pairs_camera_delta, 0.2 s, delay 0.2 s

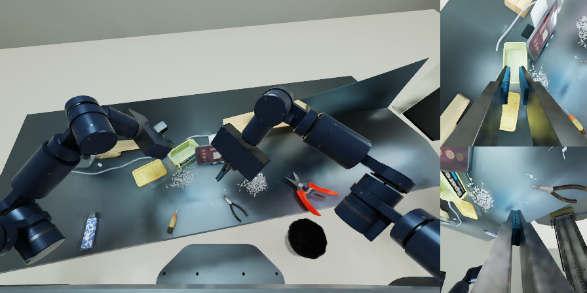R -1 97 665, -46 68 57, 70 68 -23, 0. L -170 -10 708, 37 21 91, 64 64 -41, 13. Base. Head 0 57. Camera 720, 0 -54 -84

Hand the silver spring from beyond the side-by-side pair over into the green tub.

R: position x=+1 y=-2 z=-14 rotation rx=-7.6 ry=+6.2 rz=+12.4 | L: position x=+0 y=+0 z=+0 rotation rx=+0.1 ry=+0.0 rz=+0.0 grip=-1
